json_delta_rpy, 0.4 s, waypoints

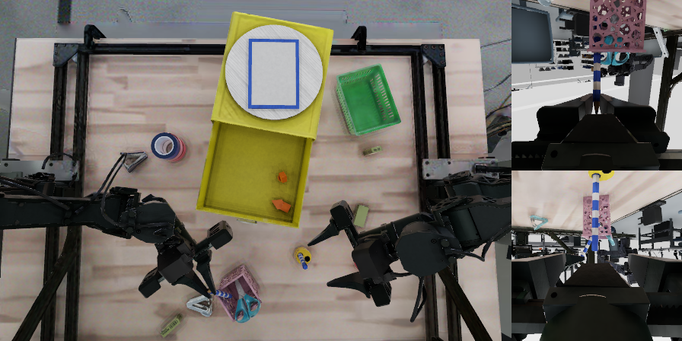R -133 -136 151, -39 82 -43, -91 -42 2, 78. L -182 83 153, -82 -55 -16, 56 -83 -1, 8. Camera 1 3 699, 8 -2 -100, 0 -100 2

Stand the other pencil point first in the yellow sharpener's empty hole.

{"right": {"position": {"x": 0.0, "y": 0.0, "z": -0.1}, "rotation": {"roll": -0.1, "pitch": 0.0, "yaw": 0.0}, "grip": 1.00}, "left": {"position": {"x": 5.7, "y": -3.4, "z": 87.1}, "rotation": {"roll": -1.9, "pitch": -1.5, "yaw": 0.4}, "grip": 0.00}}
